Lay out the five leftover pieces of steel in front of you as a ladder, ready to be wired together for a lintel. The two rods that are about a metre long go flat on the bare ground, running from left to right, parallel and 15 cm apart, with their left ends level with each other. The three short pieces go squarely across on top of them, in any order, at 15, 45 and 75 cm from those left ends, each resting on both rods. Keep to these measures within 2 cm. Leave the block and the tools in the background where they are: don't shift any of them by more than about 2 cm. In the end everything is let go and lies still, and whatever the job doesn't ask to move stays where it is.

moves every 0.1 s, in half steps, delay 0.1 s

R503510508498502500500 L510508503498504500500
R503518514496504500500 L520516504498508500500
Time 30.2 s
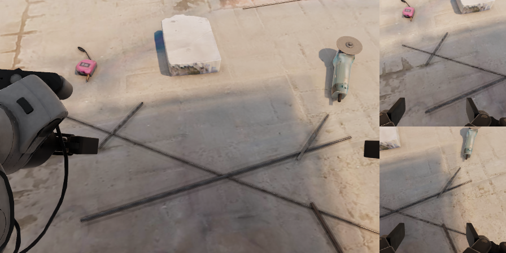C558 R589614308503587549600502491089e565567158 L442619314502589545600502492089e454567166

R509538531492508501500 L543536510494516501500
R512554547490512501500 L564550516492522501500
R512552549492512501500 L566548518492522501500
R515558557490512499500 L572552522492524499500
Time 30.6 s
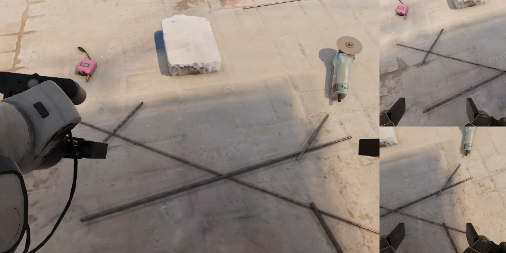C558 R589619311503589546599502488089e565563162 L446624315504591542599503486089e452566167

R519560561490514499500 L576554523490526499500
R522562564488516499500 L580558523490528499500
R524562566488516499460 L584562525490530501460
R526564570486516499460 L586564524490530501460
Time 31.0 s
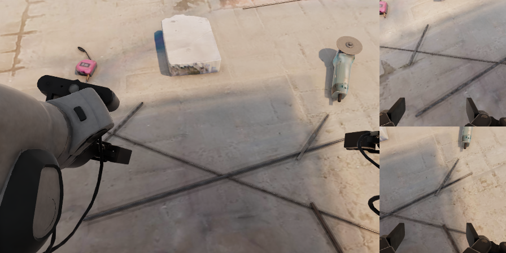C558 R590629317505591540598503483088e566554174 L456632317507593537597503474088e447560173

R528564570488516499460 L586564524488530501460
R528564572488518501460 L586564524488528501460
R526566572488518501462 L584562525488528501462
R524566572488516501471 L585560527488528501471
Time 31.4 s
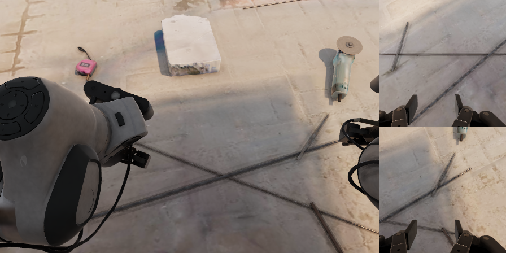C558 R592639325506594534597502476055e567545190 L467642319510595531592503461054e443552184

R525566574488516501481 L587558530488530501480
R523566574488516501490 L587558532488530503490
R523566574488516503500 L589558532488530503500
R523568576488516503500 L589560532488530503500
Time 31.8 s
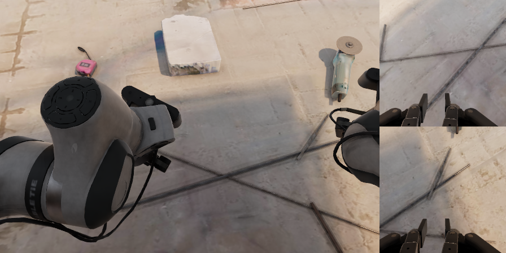C558 R595649333508596526595501469031e568540208 L478651321512596524585503448029e443545197

R521568576490518505500 L589560532488528503500
R519568577490518505500 L589560532488528503500
R519568577490518505500 L589562532490528503500
R519568577490516505500 L591562534490528503500
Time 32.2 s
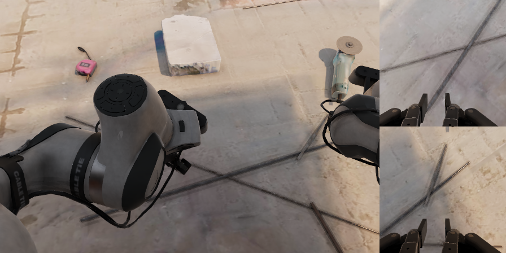C558 R597660341508598519593500462031e570540226 L489660324512598518577502436030e447541213

R517568577491516507500 L591564532490528505500
R517570575491516507500 L591564532490528505500
R517570575491518507500 L591566532490530505500
R516570571491518507500 L587566534491530507500
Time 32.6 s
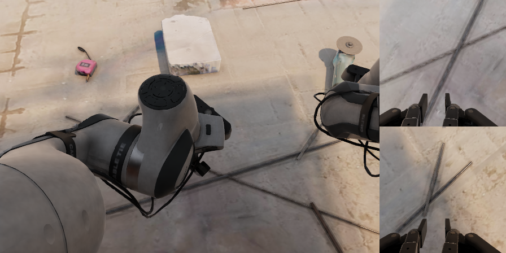C558 R599670349507599513590500456031e572543242 L500669326511599512568502426030e453539229

R514570569489518507500 L585568535491530507500
R514572567489518509500 L583568535493530509500
R512572563487518509500 L581570535493530509500
R511574559487516509500 L579572533495530510500
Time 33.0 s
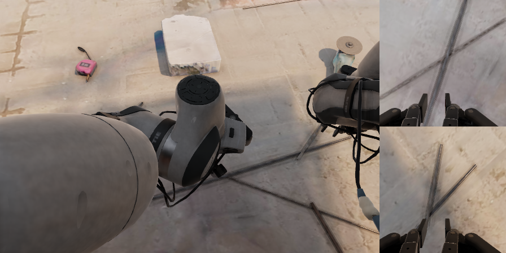C558 R602681358505600508586499450031e574549257 L512679328508599506557500418030e460542243

R511576557487516509500 L577576533495530510500
R509576553489516511500 L575578534495530510500
R506576546489518511500 L567582530495528508500
R505572538489516509500 L555580527497526508500
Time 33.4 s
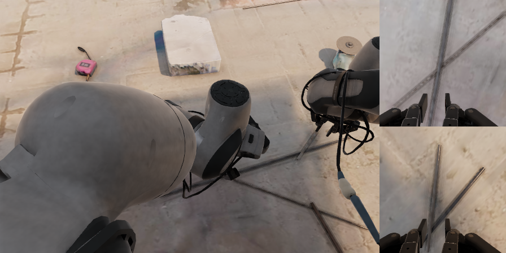C558 R603692364502600502583499444031e576557270 L521689331504600502545500410030e467547256

R503562532491514509500 L544572526497524508500
R500550526493512509500 L536562523499522506500
R498534522495510508500 L528546522500518504500
R497526516495508507500 L520536520500512504500
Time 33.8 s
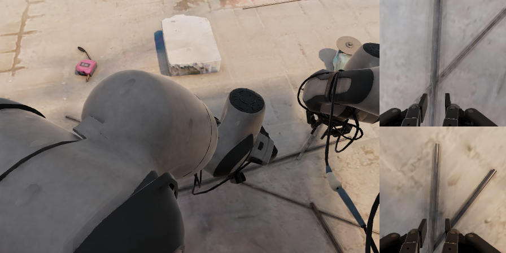C558 R604703368500600498580499440031e578564278 L527700332500600499535499406030e473553266

R497518510496506504500 L514528517502508502500
R495516508498506504500 L510524517502506502500
R494510505498506504500 L507518515
R494508505498506504500 L505516514
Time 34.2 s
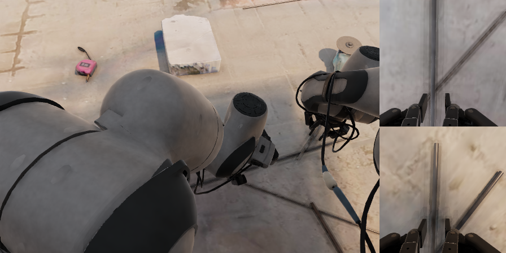C558 R605707368499600496579498439031e579568281 L528705333500600498533498405030e475556270

R497508506500504504500 L505516514
R497508506500504504500 L505514514
R497508506 L505512514
R497506506 L505510514
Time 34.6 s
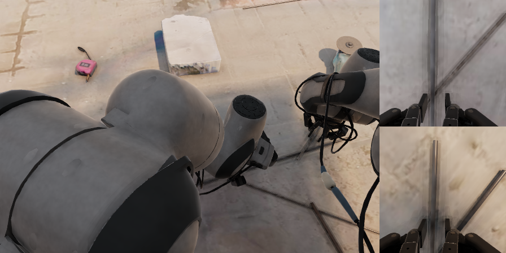C558 R605709368499600495579498439031e579569282 L528707333500600498532498405030e476557271

R497504508 L505508514
R497502508 L505506514
R497500510502504504500 L505504514
R497498510502504504500 L503504512
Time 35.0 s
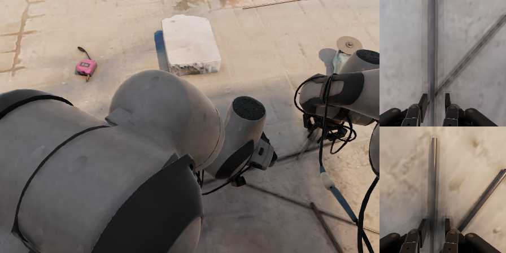C558 R605710368499600495579498439031e579569282 L528708333500600498532498405030e476558272

R497498508 L503502512
R497496508 L503502512
R497496508 L503500512
R497496508 L505500512
R497496508 L505500510
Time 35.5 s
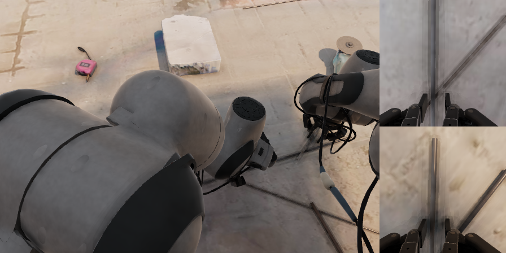C558 R605710368498600495579498439031e579570283 L528709333499600498532499405030e477558272

R497496508 L505500508
R497496508 L503500508
R497496506 L503500508
R498498504 L503500508
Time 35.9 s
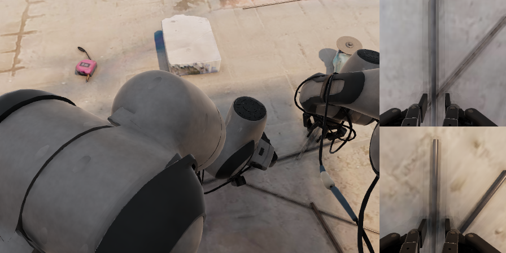C558 R604710369497600495579499438031e579570283 L529708334499600499531499405030e477558272

L502500504
hold
hold
hold
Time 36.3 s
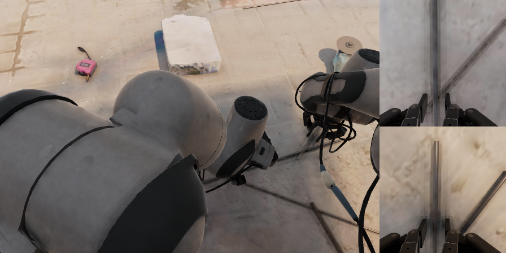C558 R604710369497600496578500438031e580570283 L529708334499600499530500405030e477558272

L500504500
L500508500
L500506500
L500506500
R500500498500500500470 L500502500500498500470
R500500498500500500470 L500500502500498500470
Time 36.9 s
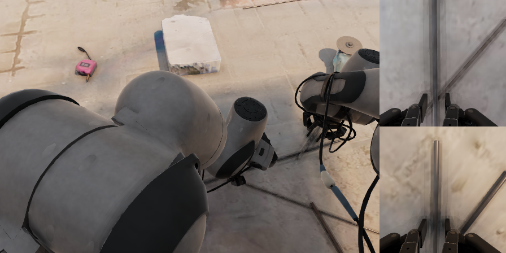C558 R604710369497600496578500438030e580570283 L529709334499600499530500405029e477559273

R500500498500500500472 L502500502500498500472
R500500498500500500482 L502500500500498500482
R500500498500500500491 L502500498500498500491
R500500498500500500493 L502500498500498500492
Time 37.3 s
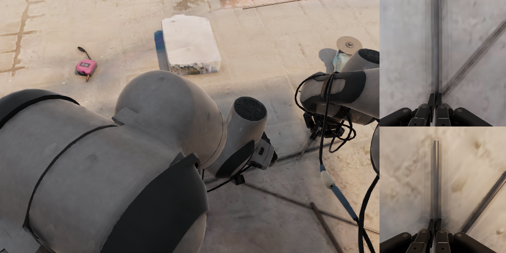C558 R604710369497600496578500438007e580570283 L529709335499600499531500405007e477559273

R500500498500500500493 L502500498500498500492
R500500498500500500494 L502500498500498500492
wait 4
R500490498
R500478498
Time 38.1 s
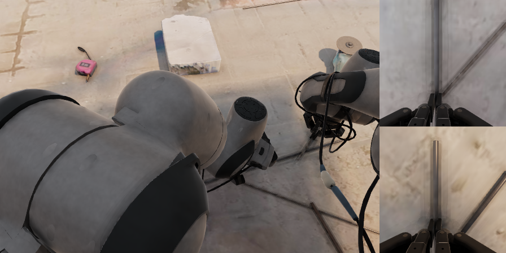C558 R604710369497600496578500437007e580570283 L529709335499600500531500405007e477559273

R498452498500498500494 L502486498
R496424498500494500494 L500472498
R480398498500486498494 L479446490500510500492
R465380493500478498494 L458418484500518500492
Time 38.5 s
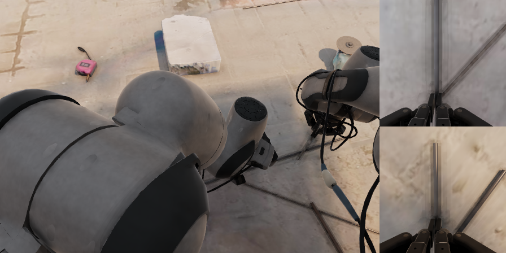C558 R604706371497600497578501438003e579568281 L529709335499600500532500405007e477558272

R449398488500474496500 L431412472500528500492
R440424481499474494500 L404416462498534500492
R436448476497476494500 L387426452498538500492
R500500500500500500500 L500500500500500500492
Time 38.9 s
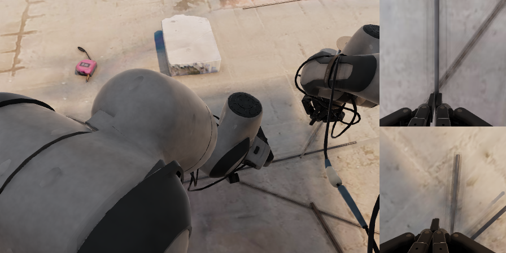C558 R596692373496600499584503445000e577562276 L523703334499600501522501402007e474554268

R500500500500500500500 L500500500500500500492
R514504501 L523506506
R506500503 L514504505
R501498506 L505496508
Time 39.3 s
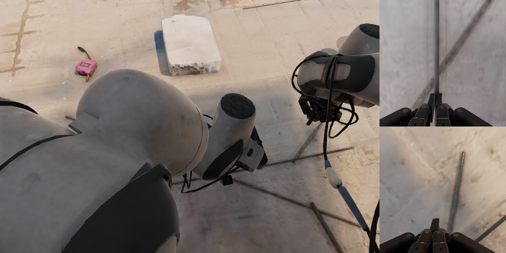C558 R595692372496600499584503446000e576561275 L521703332498600500521501402008e472553267

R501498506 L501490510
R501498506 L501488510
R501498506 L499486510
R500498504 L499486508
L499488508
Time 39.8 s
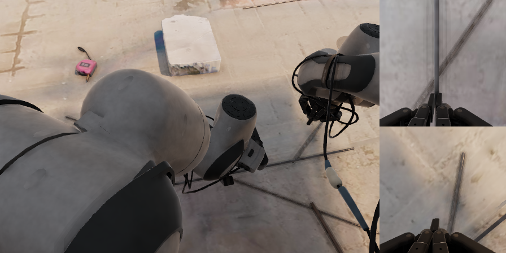C558 R595692373496600499584503446000e576561275 L521703332498600500521501402008e472553268

L499488508
L499488508
R499500488500494500530 L497476508
R500500474500490498530 L495464507
R501502444500482498527 L472456496502508500492
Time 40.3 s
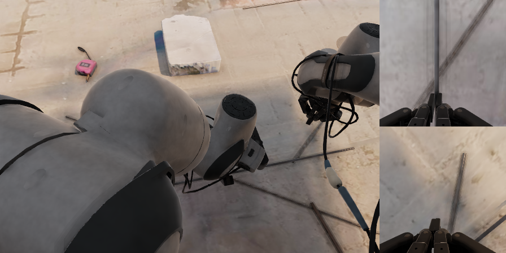C558 R595692373496600499585503447008e576561275 L521703333498600500521501402008e472553267

R503500415502474498518 L449450486500512500492
R504496409502474498510 L438450479500514500492
R507488395504472496500 L423456469498520500492
R508484387504470496500 L416462459498526500492
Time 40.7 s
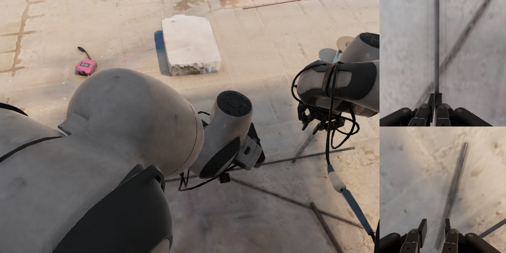C558 R594694365496600498590503456031e576558272 L518700333499600502518502402008e470551265

R507484379504468496500 L414466453498530498492
R505484401504474496500 L434470460498524498492
R505484401504472496500 L434472462500524496492
R505486397504470496500 L434474462500526496492
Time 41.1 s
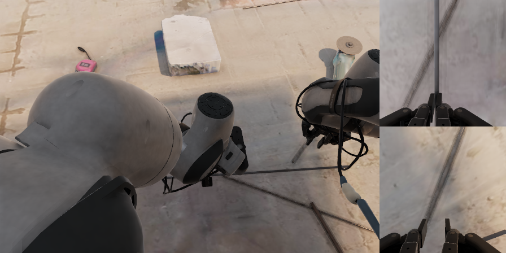C558 R595694353496600499595503468031e576553264 L508698330497600501506501400008e465548261

R506488387503466494500 L428476460499530494492
R506488407503474494500 L441478467499524494492
R506486405504472496500 L437480465500524496492
R503486401506470495500 L435484466502526496492
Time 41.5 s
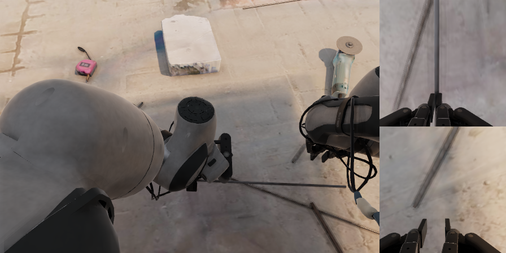C558 R595694341497600498598503480031e575548257 L499698326498600500495500400008e462546257

R506486391506466495500 L428488462502530496492
R506486409506474495500 L441486467502524496492
R504486407506472495500 L441498469502524496492
R504488403505470493500 L443508473502526496492
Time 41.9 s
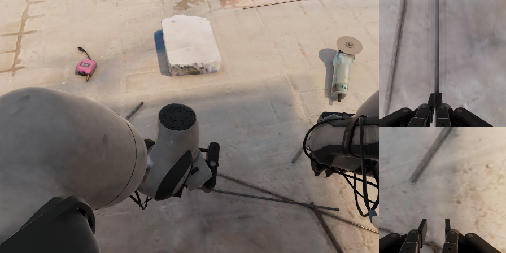C558 R595694329497600499600503493031e575545250 L491699323499600500483500401008e460545255

R505490393505466493500 L439520471500528496492
R506490413506474495500 L450514476500522496492
R506494411506472495500 L465514485500514498492
R508498407506470495500 L481514492502508498492
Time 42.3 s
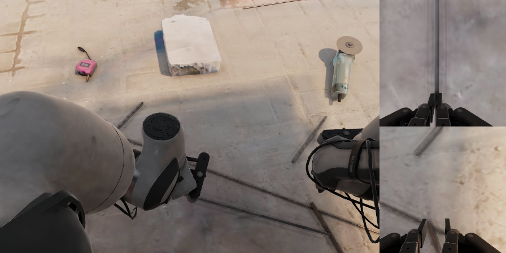C558 R595695317497600500600503506031e574542242 L485702320499600500472499404008e459544255

R509506397506466495500 L490518495502506498492
R509502417506474495500 L490514497
R507516425506474495500 L488512497
R506524435506472495500 L488508497
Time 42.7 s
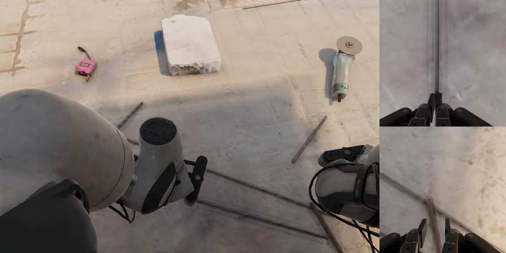C558 R596697306497600500598502519031e573541237 L484705319500600500472500404008e459545257

R507532439506472495500 L488504499
R505534445506476495500 L488502499
R504528457504480498500 L488500501
R504530474502488498500 L488500501
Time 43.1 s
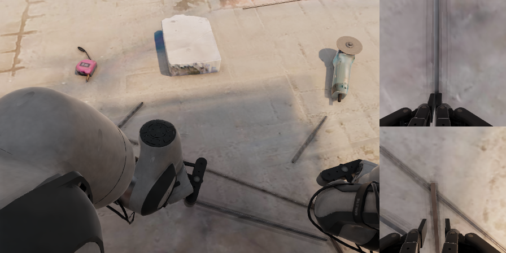C558 R596701298499600502595501531031e574541237 L484706319501600500471500404008e459546259

R505528486502492498500 L488500501
R503528494 L490500501
R501524494 L490500501
R500522496 L490500501
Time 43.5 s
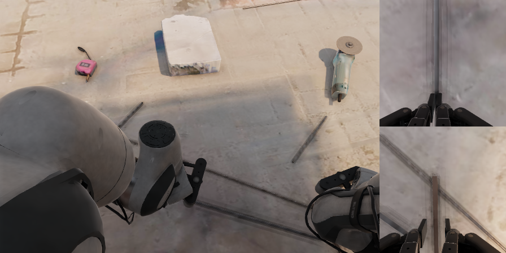C558 R597705296499600502594500534031e575542240 L484707319501600500471500404008e459546259

R498520498 L490502501
R498516502 L490502501
R498514502 L492502501
R498512504 L492500501
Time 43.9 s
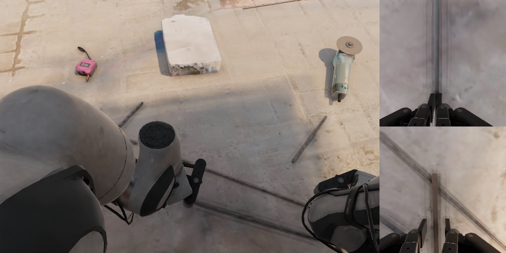C558 R597708295499600502594500534031e575543244 L484707319501600500471500404008e459547260

R500510504 L492498501
R500508504 L492496503
R502506504 L492494503
R502504504 L494494503
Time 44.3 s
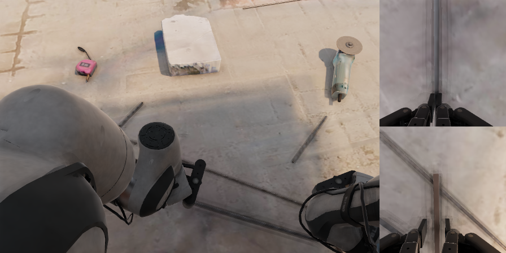C558 R596709295499600502594500534030e575544246 L484708319501600500470500405008e459547261

R504502504 L494494501
R504502504 L494494501
R504502504 L494494501
R504500504 L494494501
R504500504 L494494501
R504500504 L494494501
R504500502 L496494500
R504500502 L496494500
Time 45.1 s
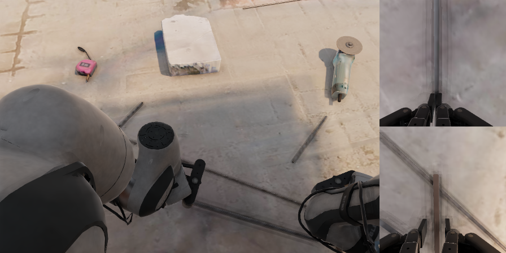C558 R596709295499600502594500535030e576544246 L483708319501600500470500405008e459547261

L498494498
L498494498
L498494498
L498494498
L498494498
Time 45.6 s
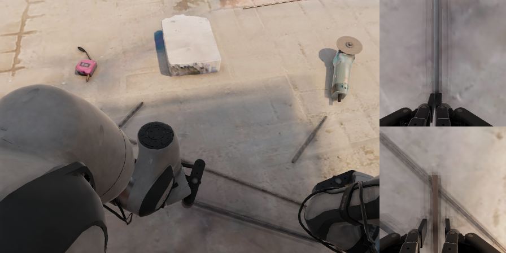C558 R596709295499600502594500535030e576544247 L483708319501600500470500405008e459547260

L498494498
L498496498
L498496496
L498498496
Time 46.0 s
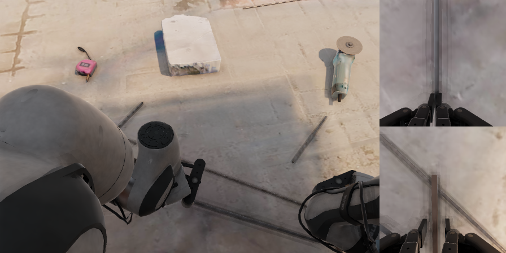C558 R597709295500600503594500535030e576544247 L483707319501600500469501405008e459547260

L498500496
L498500496
L498500496
R500502498 L497504494
L497508490
R500504498 L497510488498498500492
R500504498 L497514488
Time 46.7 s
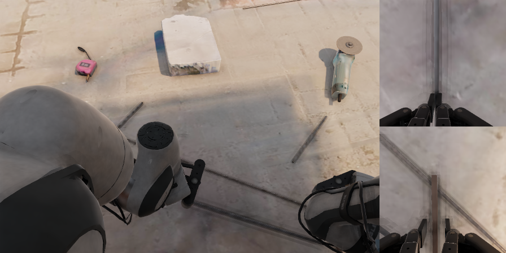C558 R597709295499600503594500535030e576544247 L483707319500600500469500405008e459546260

L497514490
L499514492
L501514494498496500492
L502514496
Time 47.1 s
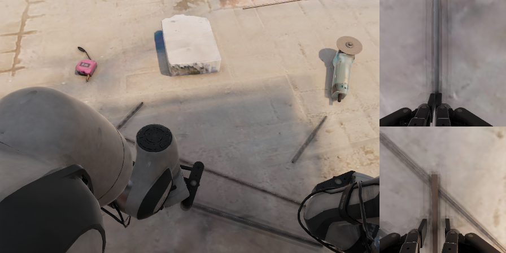C558 R597710295500600503594500535030e576544247 L482708317500600500469500405008e459546260

R500500500500500500470 L504514498498496500522
R500500500500500500470 L504514498498496500522
R500500500500500500473 L504514498498496500522
R500500500500500500483 L504514496498496500513
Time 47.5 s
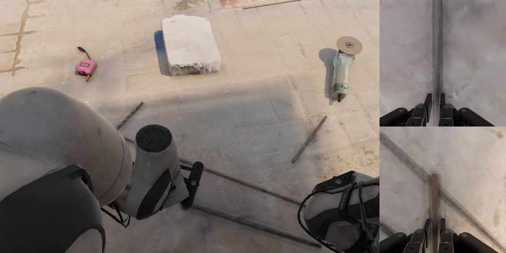C558 R597710295500600503594500535014e576544247 L482708318500600500469500405021e459546260

R500500500500500500491 L504514496498496500505
R500500500500500500493 L504514496
R500500500500500500493 L506514495
R500500500500500500493 L506514495
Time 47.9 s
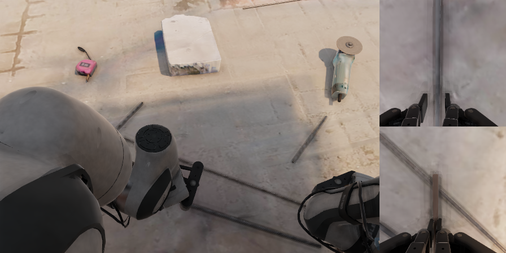C558 R597710295500600503594500535008e576544247 L482708318500600500470500405030e459546260

L506514495
L504512496
L504512498
L504510498
